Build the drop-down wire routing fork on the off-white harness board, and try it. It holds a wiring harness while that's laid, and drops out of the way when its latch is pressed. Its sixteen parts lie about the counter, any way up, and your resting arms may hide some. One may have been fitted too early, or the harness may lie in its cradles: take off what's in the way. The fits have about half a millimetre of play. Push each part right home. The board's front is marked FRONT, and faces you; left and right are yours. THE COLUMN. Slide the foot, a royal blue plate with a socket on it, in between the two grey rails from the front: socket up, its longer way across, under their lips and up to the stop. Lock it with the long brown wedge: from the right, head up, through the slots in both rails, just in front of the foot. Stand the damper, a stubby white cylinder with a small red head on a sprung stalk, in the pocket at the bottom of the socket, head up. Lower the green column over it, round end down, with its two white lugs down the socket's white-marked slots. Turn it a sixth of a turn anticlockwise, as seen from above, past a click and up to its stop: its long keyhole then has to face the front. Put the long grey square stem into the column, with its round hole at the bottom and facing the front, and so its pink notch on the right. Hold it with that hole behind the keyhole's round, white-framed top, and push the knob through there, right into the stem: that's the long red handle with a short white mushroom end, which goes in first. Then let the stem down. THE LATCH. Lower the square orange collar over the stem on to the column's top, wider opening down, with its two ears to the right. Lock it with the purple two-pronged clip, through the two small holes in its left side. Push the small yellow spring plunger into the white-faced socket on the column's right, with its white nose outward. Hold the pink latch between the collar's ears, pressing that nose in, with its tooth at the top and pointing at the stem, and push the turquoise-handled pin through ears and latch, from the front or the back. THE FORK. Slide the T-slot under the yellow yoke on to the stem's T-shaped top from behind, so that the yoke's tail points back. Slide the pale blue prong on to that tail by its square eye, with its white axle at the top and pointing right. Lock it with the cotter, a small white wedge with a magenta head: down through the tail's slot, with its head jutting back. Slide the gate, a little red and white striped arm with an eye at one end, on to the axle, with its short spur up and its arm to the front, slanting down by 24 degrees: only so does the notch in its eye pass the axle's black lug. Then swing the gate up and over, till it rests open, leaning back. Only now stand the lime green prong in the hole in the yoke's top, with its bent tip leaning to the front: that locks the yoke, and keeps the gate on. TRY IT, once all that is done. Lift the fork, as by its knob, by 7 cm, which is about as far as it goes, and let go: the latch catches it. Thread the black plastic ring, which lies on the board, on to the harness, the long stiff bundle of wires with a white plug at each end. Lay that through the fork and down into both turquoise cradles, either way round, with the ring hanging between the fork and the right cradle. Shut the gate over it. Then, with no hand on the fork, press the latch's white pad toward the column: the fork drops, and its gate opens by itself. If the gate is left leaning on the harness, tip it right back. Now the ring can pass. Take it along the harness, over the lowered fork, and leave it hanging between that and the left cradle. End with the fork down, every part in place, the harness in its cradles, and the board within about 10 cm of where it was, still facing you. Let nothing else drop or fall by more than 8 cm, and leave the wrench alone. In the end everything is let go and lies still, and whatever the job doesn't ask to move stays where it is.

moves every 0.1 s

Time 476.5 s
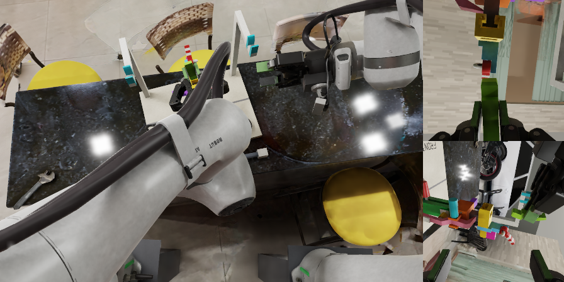C571 R526663348403523496477404485083e582571259 L487653347473524593405512470018e435567222

L503504508515501513490
L504506508515502512490
L504510508512501510490
L504513507509500508490
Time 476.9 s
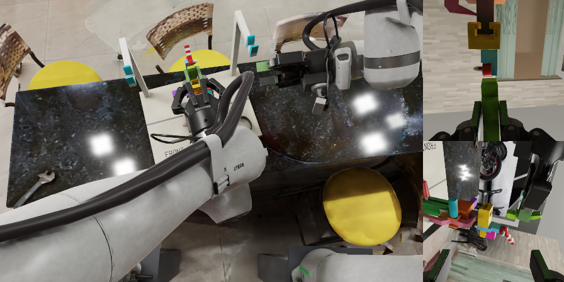C571 R526663348403523496477404485083e582571259 L488655348475509596403504474018e439566230

L503513507507500506490
L503508507506499504490
L502505507504499502490
L502503507503498501490
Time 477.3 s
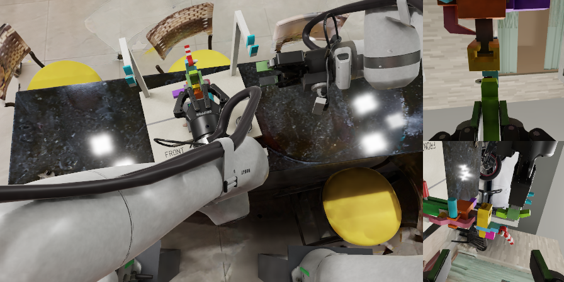C571 R526663348403524496477404485083e582571259 L488660348475505597403501475018e441567237

L502502507503498500490
L502502507503498500490
L502503507503498500490
L502502507503498501490
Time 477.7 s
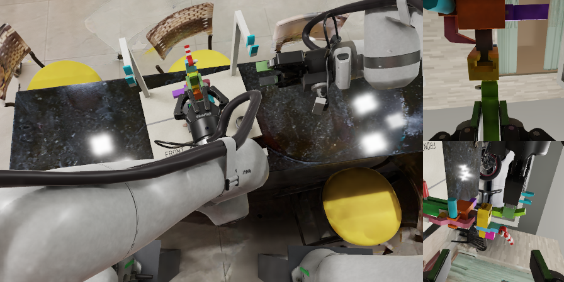C571 R526663348403524496477404485083e582571259 L488663348475505597403501475018e442567240

L503499507503498501490
L503497507503498500490
L503495507503499500490
L503495507
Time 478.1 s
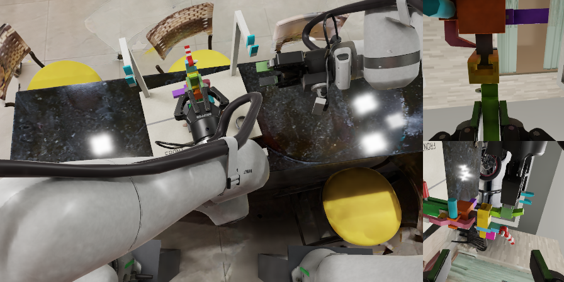C571 R525663348403523496477404485083e582571259 L488663348475504597403501475018e442567242

L503495507
L502496506
L501498505
L500499503
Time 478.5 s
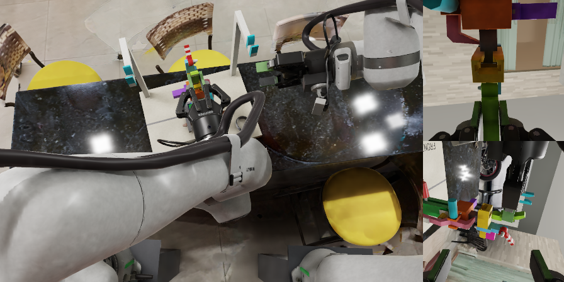C571 R525663348403523496477404485083e582571259 L489662349474502597403502474018e443567244

L499499502
hold
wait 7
L500500499500499501490
L500501499
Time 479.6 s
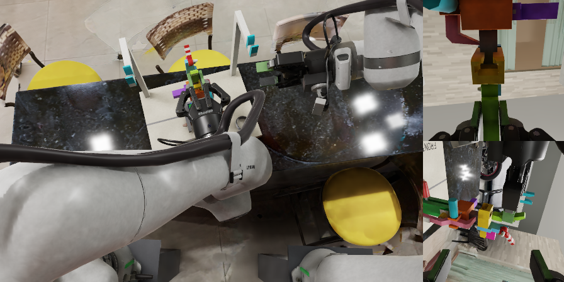C571 R526663348403524496477404485083e582571258 L489662350474502597403502474018e443568245

L501502499
L501503499
L501503499
L501504498
L501505498
L502505498
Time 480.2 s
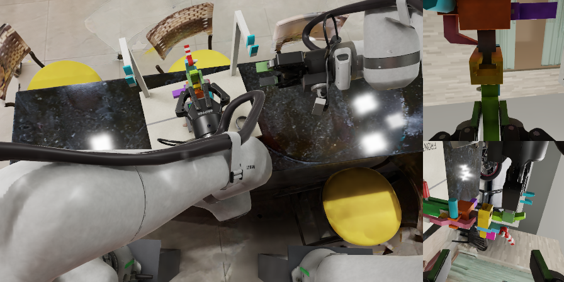C571 R526663348403524496477404485083e582571258 L488662350473502596404501473018e443568245

L502504499
L502503499
L503502499
L503502499
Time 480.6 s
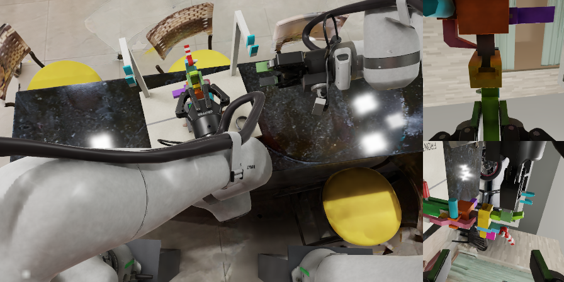C571 R526663348403524496477404485083e582571258 L489663350473502596404501473018e444568246

L503503499
L501504499
L500505500
L500506500
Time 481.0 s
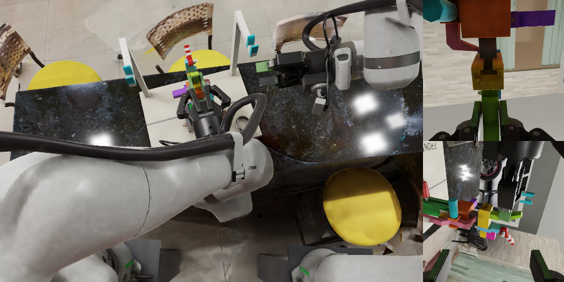C571 R526663348403524496477404485083e582571258 L489664349473502596404500473018e444568248

L500504500
L500503500
hold
hold
